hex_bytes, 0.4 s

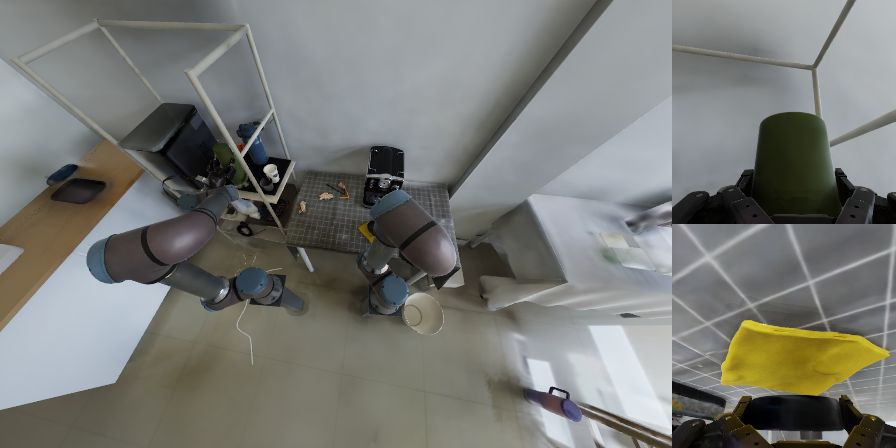R 213 993 527, -67 59 46, -57 0 -82, 84. L -563 639 754, 35 -38 85, 92 0 -38, 78. Camera 1037, -2 87 49, 100 3 0

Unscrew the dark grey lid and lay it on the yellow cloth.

8787FE8568008008007DE65B7BC81F7E680B7F9911
